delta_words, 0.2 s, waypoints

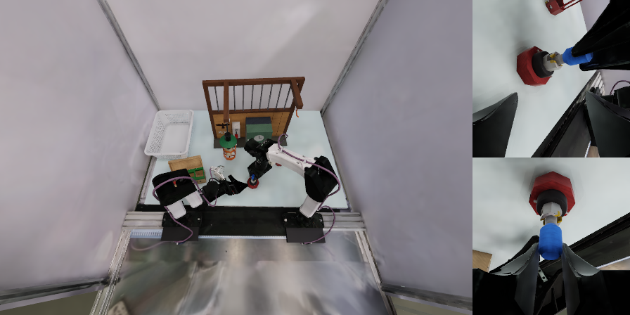R 73 858 382, -1 100 3, 63 3 -78, 25. L 6 888 349, 77 23 60, 48 -82 -30, 84. Camera 961, -2 86 50, 100 2 0

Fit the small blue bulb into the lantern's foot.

R right 1 up 13 cw 1 open 25 L right 2 up 6 away 6 tipaway 19 cw 12 tipleft 8 open 1
